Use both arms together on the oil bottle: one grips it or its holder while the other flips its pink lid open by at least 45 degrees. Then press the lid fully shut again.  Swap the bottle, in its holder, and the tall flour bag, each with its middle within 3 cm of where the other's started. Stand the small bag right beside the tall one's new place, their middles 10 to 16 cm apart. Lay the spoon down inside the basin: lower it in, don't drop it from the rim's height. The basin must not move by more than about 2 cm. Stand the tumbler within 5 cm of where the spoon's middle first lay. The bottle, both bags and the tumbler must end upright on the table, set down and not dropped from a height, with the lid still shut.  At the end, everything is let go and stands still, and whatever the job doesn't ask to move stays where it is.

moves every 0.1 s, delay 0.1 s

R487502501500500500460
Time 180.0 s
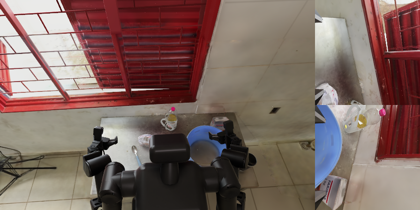C556 R587779386476557578595498531107e583774272 L419778379516558580598501479107e436775266

R474504502500500500460
R464504502499499501460
R463504502499499501467
R463503503500499500480
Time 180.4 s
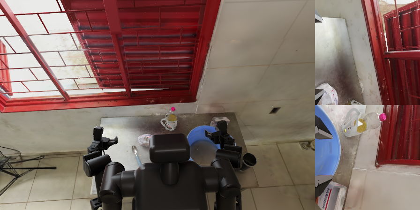C556 R576781387477558578595498530055e580775272 L419778379516558580598501479107e436775266

R463504503500499500490e495502502
R462503503e496502504
R464503502
R463503503499499501500
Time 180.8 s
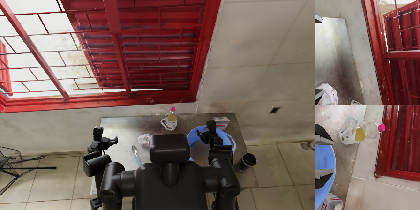C556 R562783388477558578595498530045e576776273 L419778379516558580598501479107e436775266

R463503503
R462502504
R462504503
R463505502
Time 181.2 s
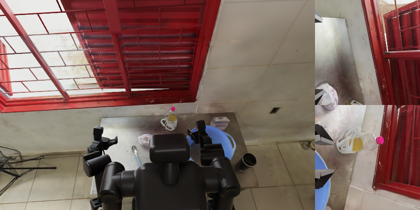C556 R547784389477559577595498530045e571777276 L419778379516558580598501479107e436775266

R463504502
R463504502499500501500e488502510
R463504503e489502511
R465503504
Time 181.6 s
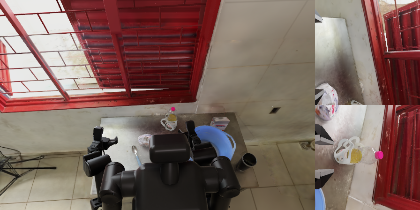C556 R532787389477560577596499529045e565778278 L419778379516558580598501479107e436775266

R463504503
R463504503499499501500
R465504503
R467504503
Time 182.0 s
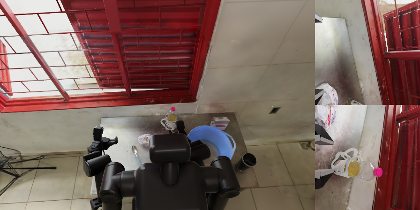C556 R519788390476560576595500530045e562778282 L419778379516558580598501479107e436775266

R466505502499499500500
R465507500497499500500e500502520
R466507500497499500500
R469510498497499500500
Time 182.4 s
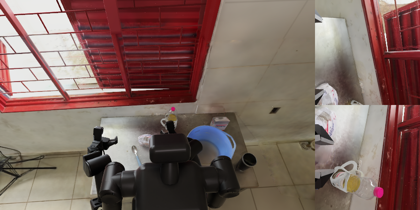C556 R504791389476563574595501530045e561779289 L419778379516558580598501479107e436775266

R468511496496498500500
R468513493495498500500
R470514493495498501500
R471517490494498501500
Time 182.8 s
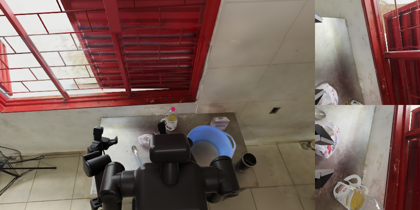C556 R492797386474568569595504532045e560779295 L419778379516558580598501479107e436775266

R473517488493498500500
R474518487492497500500e501499517
R475519487492497501500
R478521485492498500500
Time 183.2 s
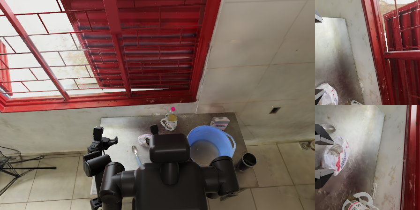C556 R481804380471575560594509534045e559779301 L419778379516558580598501479107e436775266

R478521483491498501500
R478521483491497501500e501498515
R479522483491497500500e501497517
R481522484491497500500
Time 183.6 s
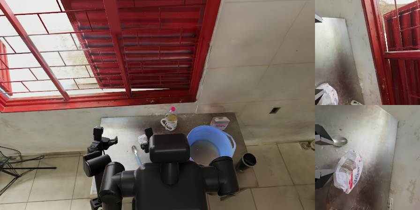C556 R472813372468582548592515536045e558778305 L419778379516558580598501479107e436775266

R480521484491497500500
R487512490494498500500e503497516
R490510492496498500500
R490513492495499500500
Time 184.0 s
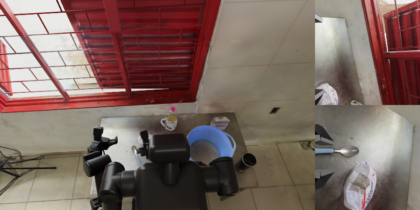C556 R466819367467586538591519537045e557777310 L419778379516558580598501479107e436775266

R487513489494499500500
R492507495e503497513
R494506496498499500500
R495508496498499500500
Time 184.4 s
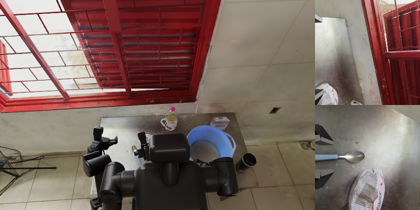C556 R462823363466588532591521537045e557776314 L419778379516558580598501479107e436775266

R494507495497499500500
R495504496e505496515
R496503497499499500500e508495517
R499505499
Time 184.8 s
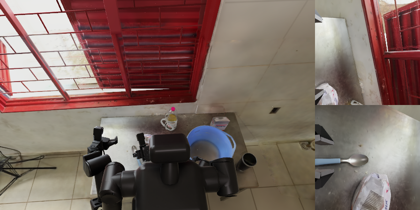C556 R460825361465589529590523537045e557775317 L419778379516558580598501479107e436775266

R497504498499499500500
R497504497
R496503497498500500500e503495513
R498502498e505494516
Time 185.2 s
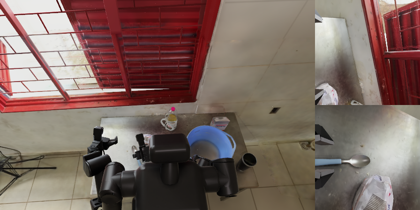C556 R458827359464590526590525536045e558774319 L419778379516558580598501479107e436775266

R502501503
R501501502
hold
hold
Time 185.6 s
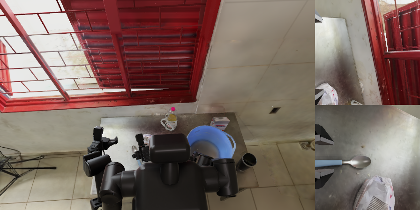C556 R459827360465590526590524537045e558773323 L419778379516558580598501479107e436775266

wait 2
R498513501
R495526502500499500500
R496529501
R498524501
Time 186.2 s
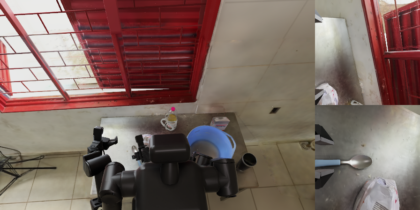C556 R457835361465590526590524537045e557773323 L419778379516558580598501479107e436775266

R498520500e498496508
R499512500e501496510
R501509502
R501510501
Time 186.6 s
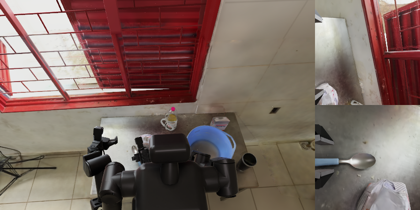C556 R456841361465590526590524537045e556772325 L419778379516558580598501479107e436775266

R501510500
R500508499
R500507499
R500506499e501497507
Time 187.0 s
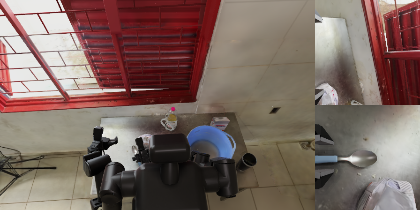C556 R457844361465590526590524538045e555771326 L419778379516558580598501479107e436775266

R499506499e501496508
R501506502
R501505501
R500502500
